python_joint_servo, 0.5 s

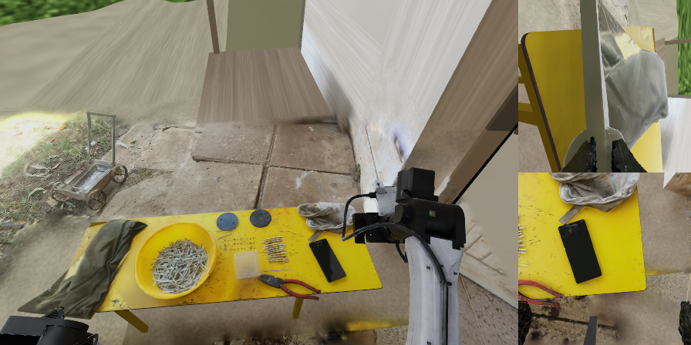R joints -14 77 99 -85 -5 -13, 272 -278 307, 47 -2 -88, -1 -100 2, 94. L joints 89 111 55 -5 58 -20, 155 607 52, 86 23 -46, 49 -10 86, 9. Camera -78 -4 871, 70 2 -71, 1 -100 -2
right.servo_j([-0.244, 1.338, 1.731, -1.480, -0.094, -0.223])
right.gripper.move(0.094)
left.servo_j([1.550, 1.941, 0.968, -0.087, 1.004, -0.356])
left.gripper.move(0.009)

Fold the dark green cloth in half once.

left.servo_j([1.328, 1.680, 1.180, -0.500, 0.639, -0.404])
left.gripper.move(0.004)
